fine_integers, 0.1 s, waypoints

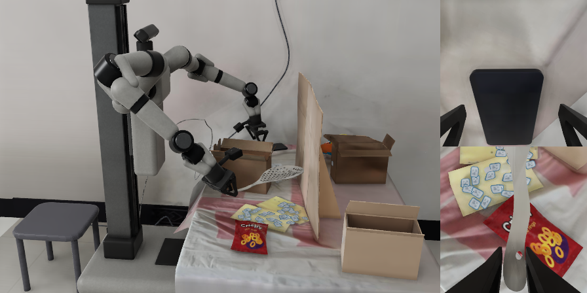R 340 -362 165, 50 39 -77, 69 -72 7, 22. L 394 476 49, 13 7 -99, -42 91 1, 88. Camera 450 -1750 826, -10 93 -34, 99 11 0
33957,-36230,16521,-25841,-10665,-9589,2235,39437,47623,4877,-6435,29240,603,8849

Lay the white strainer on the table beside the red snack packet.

33113,-38312,15355,-26481,-9701,-9614,0,39761,47386,5003,-6383,29122,433,8990
